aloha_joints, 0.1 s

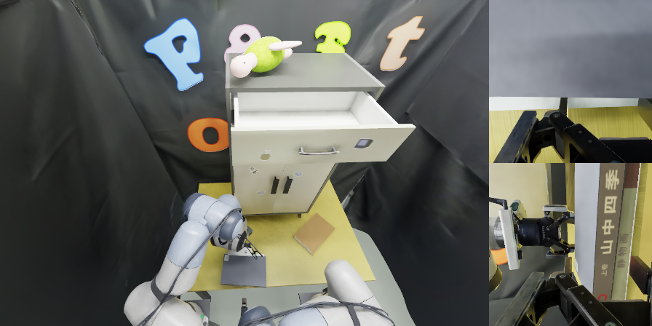R joints 106 70 8 -110 -69 93 92, 72 50 93, 98 -5 -18, -18 0 -98, 64. L joints -29 50 -5 -130 -13 169 -16, 325 68 48, -23 2 -97, 8 100 0, 74. Camera -55 67 1309, 68 -4 -73, -6 -100 1
[-0.509, 0.880, -0.084, -2.276, -0.218, 2.953, -0.271, 0.84, 1.855, 1.225, 0.139, -1.915, -1.203, 1.623, 1.612, 0.73]

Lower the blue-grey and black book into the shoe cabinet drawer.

[-0.504, 0.846, -0.109, -2.345, -0.239, 2.985, -0.291, 0.84, 1.855, 1.225, 0.139, -1.915, -1.203, 1.623, 1.612, 0.73]
